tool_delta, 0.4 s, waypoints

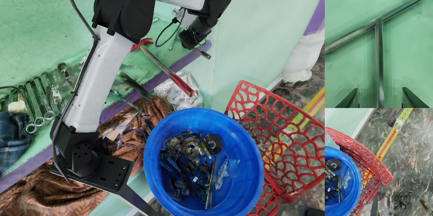R 413 103 245, 13 88 46, 95 2 -31, 98. L 40 388 634, -29 73 62, 79 -19 59, 36. Camera 410, -12 77 62, 99 15 0

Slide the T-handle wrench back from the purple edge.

R500500500 L497499501500499501499
